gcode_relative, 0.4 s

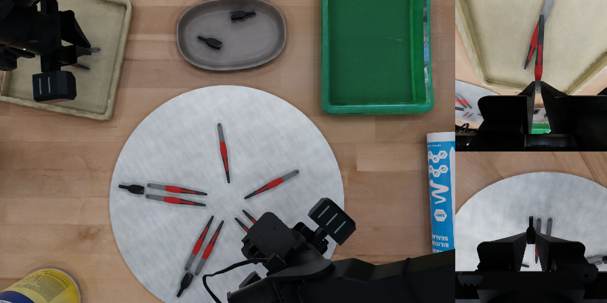R -143 -104 41, 5 6 -100, -72 69 1, 13. L 176 222 46, 2 -33 -94, 100 6 -1, 9. Camera -2 -15 704, 2 1 -100, -1 -100 -1

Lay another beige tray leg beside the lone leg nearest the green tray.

T1 G91 G1 X-27.4 Y-7.4 Z-6.7 A-0.1 B-0.4 C-0.3 S0.0
T2 G91 G1 X0.8 Y-0.8 Z1.5 A-0.1 B-0.1 C0.1 S0.0
